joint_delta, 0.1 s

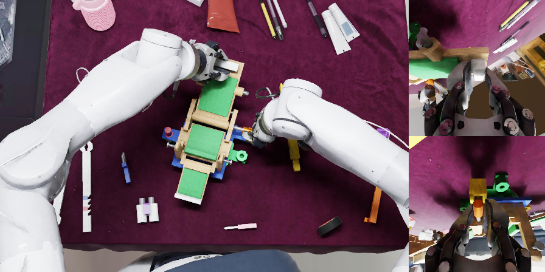R joints -23 -53 2 -89 158 18 -67, 433 -90 91, 6 23 -97, -96 27 1, 14. L joints 14 -75 7 -57 -116 38 5, 575 -10 158, 28 -53 -80, 86 -22 45, 19. Camera 118 21 1326, 24 0 -97, 2 -100 0

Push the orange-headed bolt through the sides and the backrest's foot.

R500492500504500496499486 L500500500500500500500481
